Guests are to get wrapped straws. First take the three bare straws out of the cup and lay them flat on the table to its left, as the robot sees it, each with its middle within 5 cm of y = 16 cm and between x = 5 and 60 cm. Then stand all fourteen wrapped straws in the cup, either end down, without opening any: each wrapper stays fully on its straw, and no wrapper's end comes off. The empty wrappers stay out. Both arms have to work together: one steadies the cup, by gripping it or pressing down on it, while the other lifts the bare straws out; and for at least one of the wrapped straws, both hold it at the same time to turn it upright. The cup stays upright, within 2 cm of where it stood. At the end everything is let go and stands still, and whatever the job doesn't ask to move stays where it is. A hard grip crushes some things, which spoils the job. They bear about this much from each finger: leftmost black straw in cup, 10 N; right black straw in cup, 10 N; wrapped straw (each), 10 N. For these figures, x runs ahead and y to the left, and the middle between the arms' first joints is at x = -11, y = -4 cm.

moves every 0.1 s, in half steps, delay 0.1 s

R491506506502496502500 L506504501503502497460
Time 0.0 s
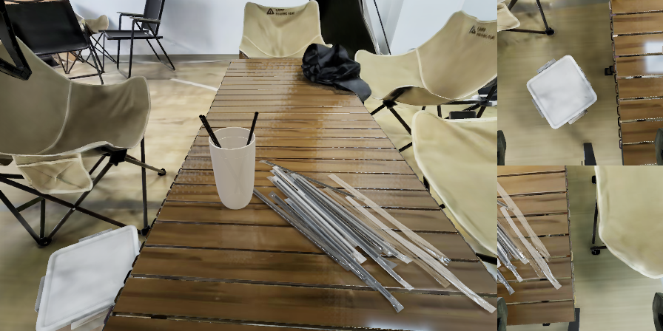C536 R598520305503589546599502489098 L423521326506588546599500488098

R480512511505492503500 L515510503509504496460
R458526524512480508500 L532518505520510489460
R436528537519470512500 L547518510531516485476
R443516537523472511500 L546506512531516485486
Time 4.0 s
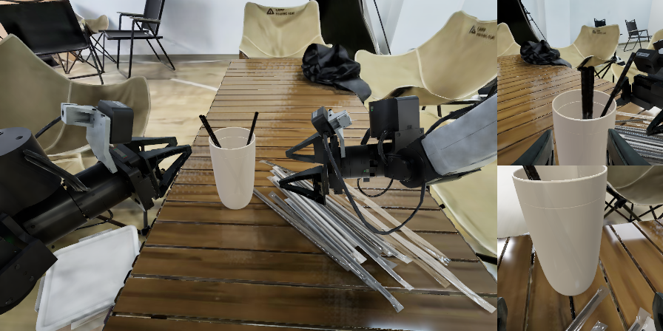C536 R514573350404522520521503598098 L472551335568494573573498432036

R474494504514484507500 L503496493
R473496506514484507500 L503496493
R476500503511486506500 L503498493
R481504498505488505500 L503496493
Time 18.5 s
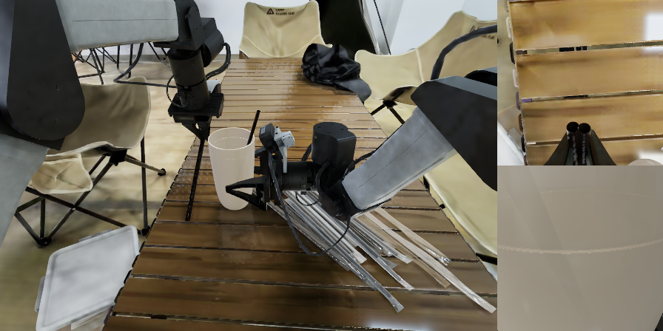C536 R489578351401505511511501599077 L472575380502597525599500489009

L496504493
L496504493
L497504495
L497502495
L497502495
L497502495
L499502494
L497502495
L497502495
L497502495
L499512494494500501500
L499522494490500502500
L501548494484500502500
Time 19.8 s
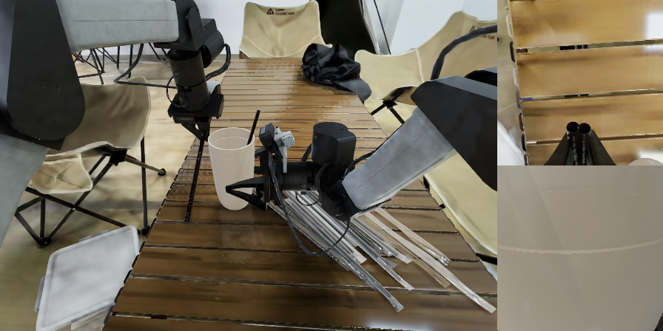C536 R489578351401505511511501599077 L472575379502597524599501489009

L503570495478500503500
L503584493474500502500
L502588491472500502500
L502574489477500499500
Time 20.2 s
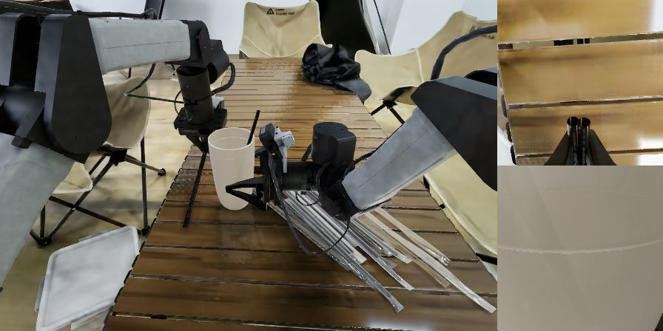C536 R489578351401505511511501599077 L473588380499599513599503488009

L500558490485500497500
L500534490491500498500
L501524496
L502514500
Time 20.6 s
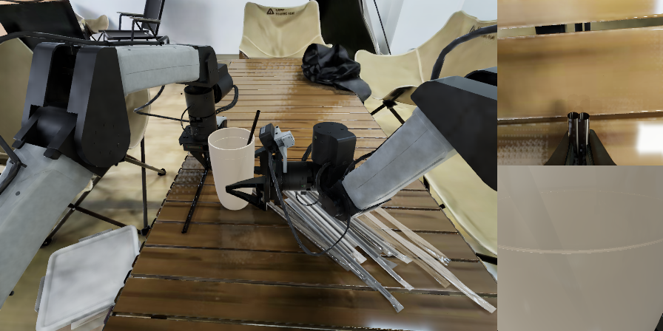C536 R489578351401505511511501599077 L473595378498600507599503488009

L500512502
L500510502
L500506502
L500506502499500496511
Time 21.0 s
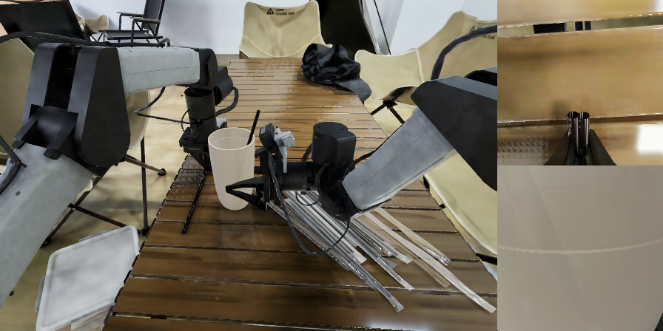C536 R489578351401505511511501599077 L473596378498600506599503488009

L500504502499500496511
L500504502499500496506
hold
hold
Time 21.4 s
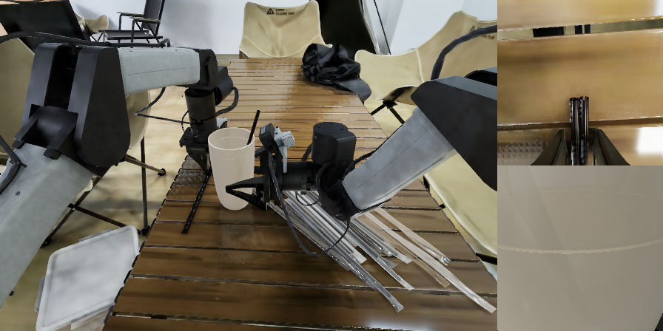C536 R489578351401505511511501599077 L473596378498600507599503488020

hold
L500504498
L500504498
L501492496503500497500
L499482496508500498500
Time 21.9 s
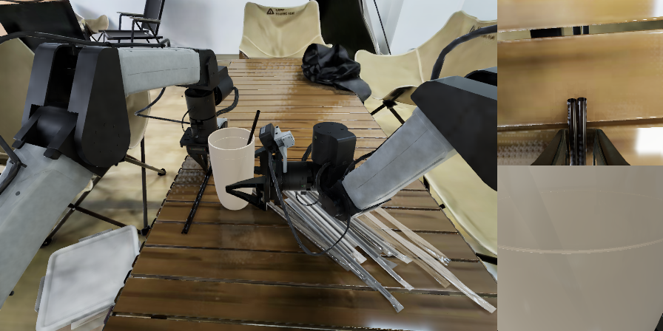C536 R489578351401505511511501599077 L473596378499600507599502488020

L497446495521502495500
L495416497532502495500
L482400485543510490509
L478386495557516487509
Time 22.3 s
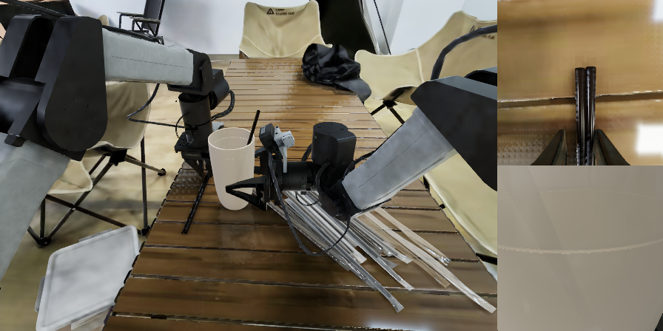C536 R489578351401505511511501599077 L471595373500600509599502488022

L472390494564524486505
L472398502570528482500
L468410505570530482500
L466416502566530483500
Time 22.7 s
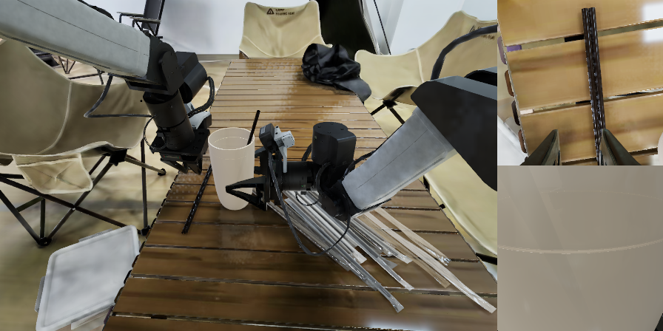C536 R489578351401505511511501599077 L465585362507596529597500478028

L474410504566532483500
L485406499568534483500
L497402497568536483500
L505402493568536485500
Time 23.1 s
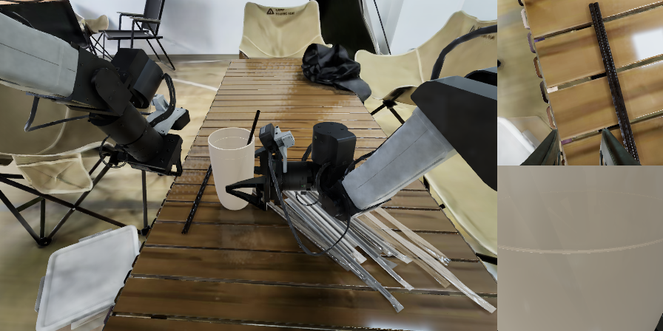C536 R489578351401505511511501599077 L458579355518586548594500465028

L517402494568534485500
L526402490566534485500
L539400489566534483500
L546396488566532483500
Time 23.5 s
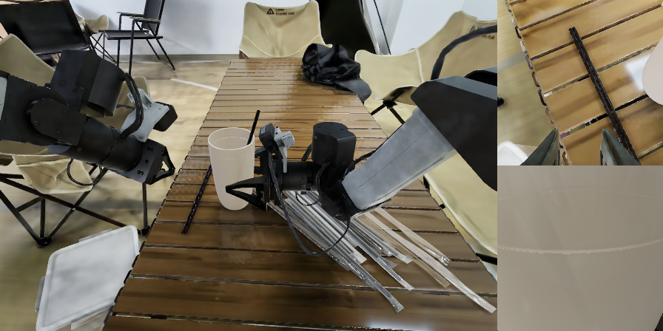C536 R489578351401505511511501599077 L458572349531571563588503452028

L561394487566532483500
L572394484566532483500
L582394482566532483500
L584394481566530483500
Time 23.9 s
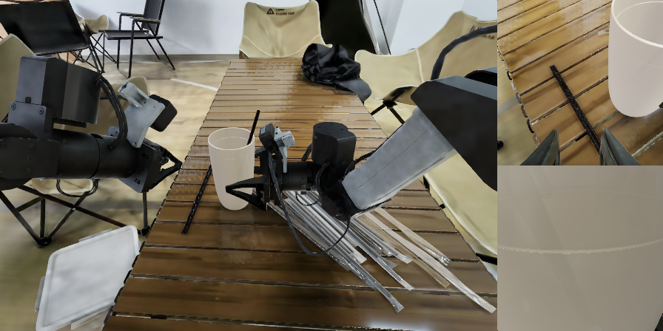C536 R489578351401505511511501599077 L466565344545554571581510442028

L560404493554520484500
L559400491556520484500
L561398487558520483500
L552408486550516485500
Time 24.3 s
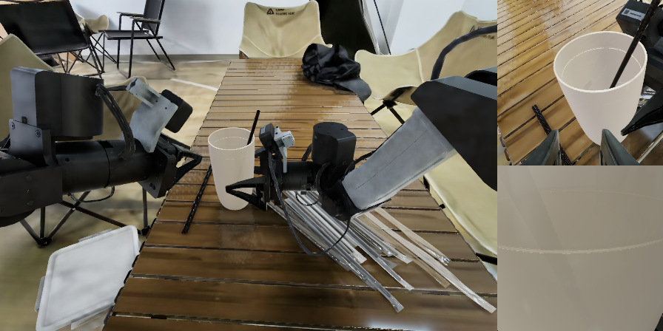C536 R489578351401505511511501599077 L476558341557537573573518434028

L552408484550516485500
L544408488548512483500
L546416486546512486500
L538428487540510487500
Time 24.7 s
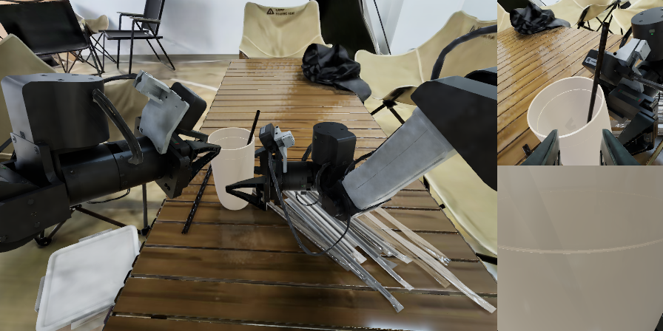C536 R489578351401505511511501599077 L485551337566522572568525431028

L529434492536508488500
L516444497528504490500
L508460500521500493500
L504474501514500497500
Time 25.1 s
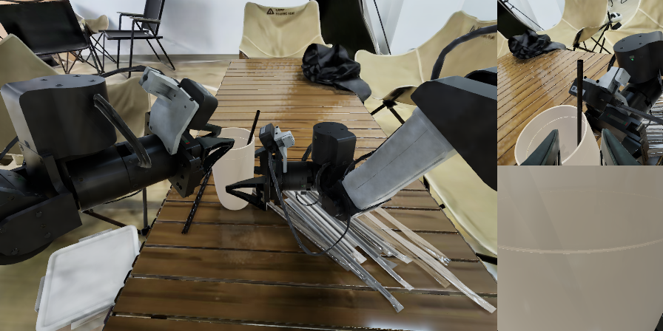C536 R489578351401505511511501599077 L489547335570513570565530430028

L502484500508500498500
L500490500506500499500
L500494500504500501500
L500500500502500502500
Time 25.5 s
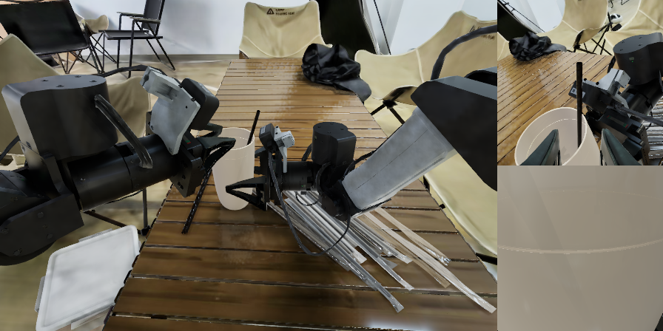C536 R489578351401505511511501599077 L490548335570513570565531430028

L500500500
L500496500
L500490500
L500484500506498499500
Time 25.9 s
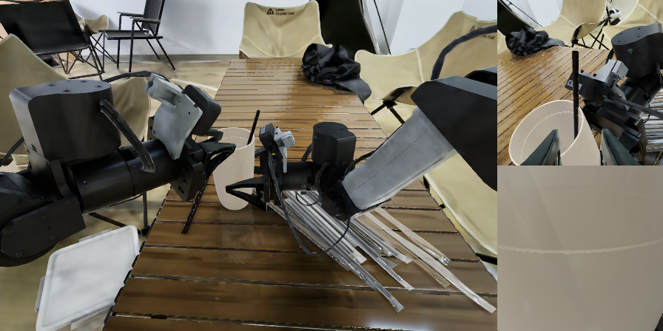C536 R489578351401505511511501599077 L490550335569516570564530429028

L500482502508498498500
L500480502508500498500
L500478502508500498500
L502478502508500498500
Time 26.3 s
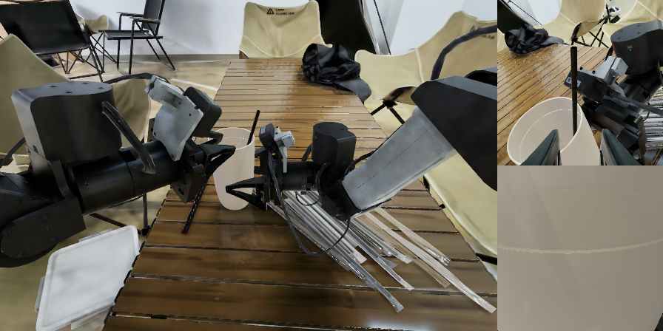C536 R489578351401505511511501599077 L489551335569517570564530429028

L500476502510500498500
L500474502509500496500
L500474502509500496500
L500474502509498496500
L500474502509498496500
L500474502509498496500
L503472503510504498500
L503472505508508498500
L503468514502520502500
